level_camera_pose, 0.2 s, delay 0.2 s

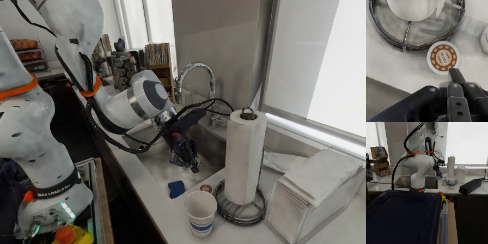R 5 434 460, 42 86 -29, -57 0 -82, 1. Camera 550, -4 48 88, 100 8 0
R501609365542586471443500418001

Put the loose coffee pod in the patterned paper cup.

R504614364542586470443500418044
